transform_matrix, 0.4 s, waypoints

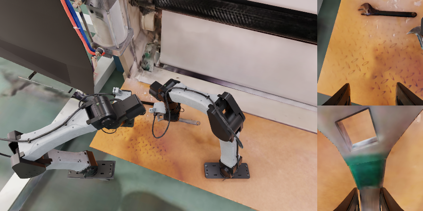R 238 -74 74, -3 -17 -99, 98 -18 0, 23. L 173 140 239, 48 1 -88, -7 -100 -5, 48. Camera -141 -4 926, 46 1 -89, 1 -100 0
right matrix: 0.179 0.983 -0.035 0.238 0.969 -0.182 -0.168 -0.074 -0.171 -0.003 -0.985 0.074; gripper: 0.023
left matrix: 0.877 -0.067 0.477 0.173 -0.082 -0.997 0.011 0.140 0.474 -0.049 -0.879 0.239; gripper: 0.048

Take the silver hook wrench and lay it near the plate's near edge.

right matrix: 0.757 0.634 -0.157 0.222 0.622 -0.773 -0.123 -0.050 -0.199 -0.004 -0.980 0.090; gripper: 0.000
left matrix: 0.837 0.093 0.539 0.134 0.057 -0.995 0.083 0.047 0.544 -0.038 -0.838 0.197; gripper: 0.047
